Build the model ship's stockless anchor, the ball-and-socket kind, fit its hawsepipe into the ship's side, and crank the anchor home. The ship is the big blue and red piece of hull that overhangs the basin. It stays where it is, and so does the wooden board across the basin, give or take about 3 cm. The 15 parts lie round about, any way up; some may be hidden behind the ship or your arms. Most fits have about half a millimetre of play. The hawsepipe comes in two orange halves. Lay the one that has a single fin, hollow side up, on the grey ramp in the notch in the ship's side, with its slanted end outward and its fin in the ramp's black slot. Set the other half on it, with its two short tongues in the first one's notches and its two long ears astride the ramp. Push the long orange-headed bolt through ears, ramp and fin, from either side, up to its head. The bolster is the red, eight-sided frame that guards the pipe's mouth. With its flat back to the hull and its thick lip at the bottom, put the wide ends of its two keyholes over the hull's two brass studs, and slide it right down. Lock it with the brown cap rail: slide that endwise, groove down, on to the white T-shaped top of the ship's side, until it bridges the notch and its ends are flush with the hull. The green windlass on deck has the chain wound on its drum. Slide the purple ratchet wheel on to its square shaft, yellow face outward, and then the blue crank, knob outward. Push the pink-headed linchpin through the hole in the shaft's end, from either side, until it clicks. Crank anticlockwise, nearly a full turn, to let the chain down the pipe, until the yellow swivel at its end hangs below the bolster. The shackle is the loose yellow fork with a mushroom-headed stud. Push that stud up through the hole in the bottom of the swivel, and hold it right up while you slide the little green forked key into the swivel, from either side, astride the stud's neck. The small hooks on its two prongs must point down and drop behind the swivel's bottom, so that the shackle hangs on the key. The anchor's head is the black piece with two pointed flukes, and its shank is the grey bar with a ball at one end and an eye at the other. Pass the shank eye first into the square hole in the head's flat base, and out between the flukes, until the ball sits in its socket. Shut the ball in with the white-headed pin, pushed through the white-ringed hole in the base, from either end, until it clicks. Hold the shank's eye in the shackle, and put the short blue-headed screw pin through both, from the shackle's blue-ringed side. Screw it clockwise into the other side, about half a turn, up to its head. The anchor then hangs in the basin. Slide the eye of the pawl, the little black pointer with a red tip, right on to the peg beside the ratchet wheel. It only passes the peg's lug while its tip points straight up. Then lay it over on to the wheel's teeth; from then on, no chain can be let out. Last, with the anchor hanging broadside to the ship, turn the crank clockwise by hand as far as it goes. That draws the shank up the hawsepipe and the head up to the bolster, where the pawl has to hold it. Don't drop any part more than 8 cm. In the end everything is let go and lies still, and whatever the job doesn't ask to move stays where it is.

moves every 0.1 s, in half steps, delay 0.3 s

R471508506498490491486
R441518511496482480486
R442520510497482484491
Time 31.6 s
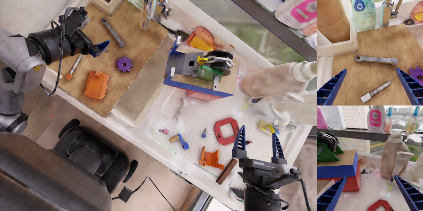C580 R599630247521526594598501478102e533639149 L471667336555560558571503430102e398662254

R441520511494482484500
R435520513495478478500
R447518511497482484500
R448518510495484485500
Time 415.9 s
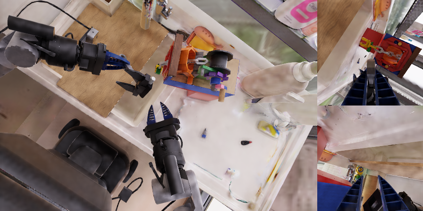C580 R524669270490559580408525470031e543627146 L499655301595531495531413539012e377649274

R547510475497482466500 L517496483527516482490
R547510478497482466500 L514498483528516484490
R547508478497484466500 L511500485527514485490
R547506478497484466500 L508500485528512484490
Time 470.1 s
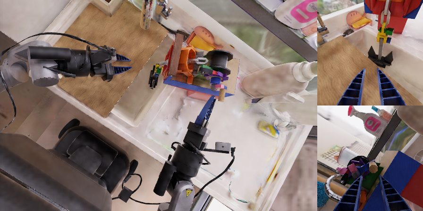C580 R565635272540488591551585489036e515645143 L500674308587547517519500402023e379651271

R512490508
R512492508
R512492508
R512492508
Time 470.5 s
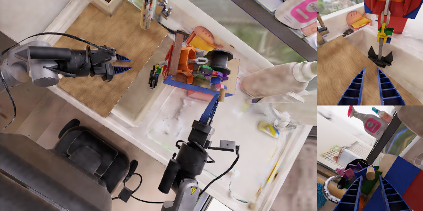C580 R568634274540487591552585489036e517645145 L500674308587547517519500402023e379651271

R508494506
R504496505
hold
hold
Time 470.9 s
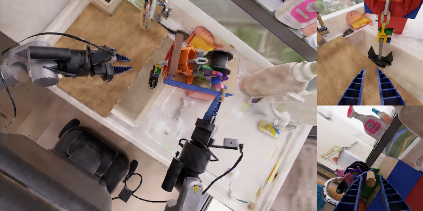C580 R570633275540487591552585489036e520644146 L500674308587547517519500402023e379651271

hold
R501500502499498498488
R501502502499498498488
R500500500499498498469
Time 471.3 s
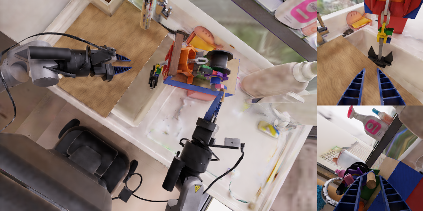C580 R570633275540487591552585489036e521644146 L500674308587547517519500402023e379651271

R500498500500500500475
R502500499500500500485
R502500499500500500485
R502500499500500500485
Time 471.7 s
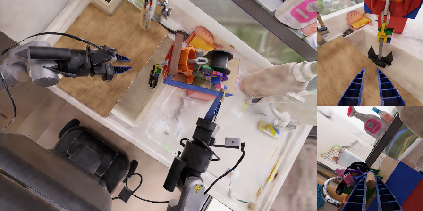C580 R570633276539488591553584489016e522643146 L500674308587547517519500402023e379651271

R500504500
R497506500
R493510501
R490514501
R487518503
R486516502
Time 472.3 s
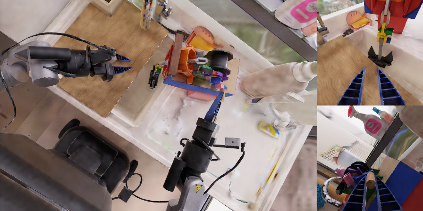C580 R570633276539487591553584489016e521644146 L500674308587547517519500402023e379651271

R484516503
R484514503
R477514504
R471516506
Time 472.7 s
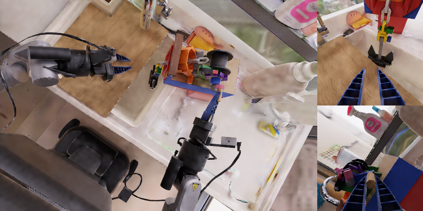C580 R569635276539487591553584489016e518646147 L500674308587547517519500402023e379651271

R467514507
R465510506
R464504507
R460502508
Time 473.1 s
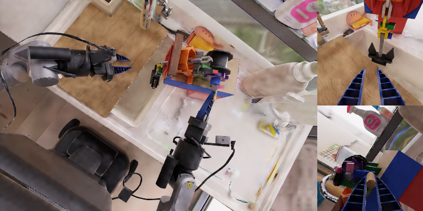C580 R565637277539487591553584489016e515647148 L500674308587547517519500402023e379651271

R460496508
R458492509
R460486508
R464482507
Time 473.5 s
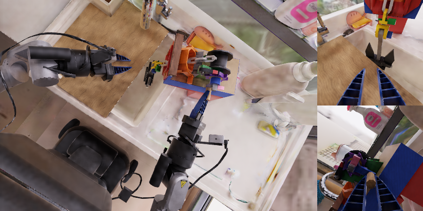C580 R561638277540488591553584488016e512648148 L500674308587547517519500402023e379651271

R467476507
R470472508
R472468508
R474464506
